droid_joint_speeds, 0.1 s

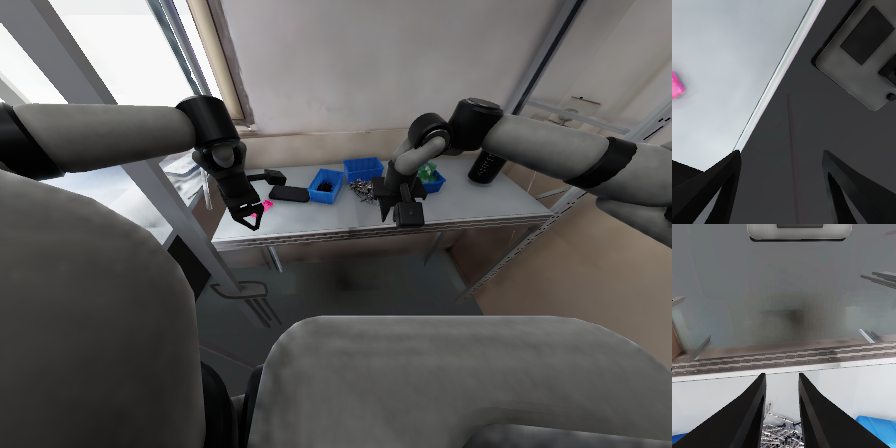R joints -55 55 -46 -129 -12 -32 -98, 386 -65 119, 1 -1 -100, 1 100 -1, 23. L joints -71 75 -64 -125 26 72 -57, 405 278 93, 0 0 -100, -81 -58 0, 59. Torso joints 529. Base. Camera 65 61 429, 69 0 -72, 0 -100 0

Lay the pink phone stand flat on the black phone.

[0.00, 0.00, 0.00, 0.00, 0.00, 0.00, 0.00, 0.74, 0.00, 0.00, 0.00, 0.00, 0.00, 0.00, 0.00, 0.33, 0.000, 0.045, -0.017, 0.00]
